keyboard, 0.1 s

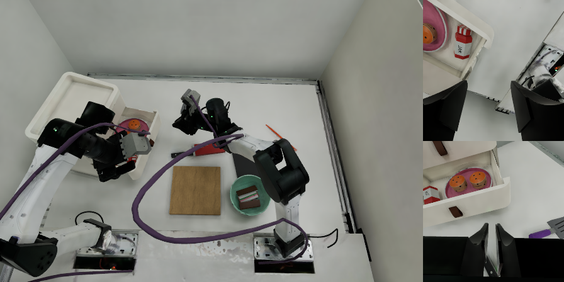R -114 796 499, -90 23 37, 41 18 90, 9. L -280 716 295, 22 96 16, 35 8 -94, 66. Camera 963, 2 88 47, 100 -2 0

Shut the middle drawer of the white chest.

R> a10 f5 s7 i2 q2 x1
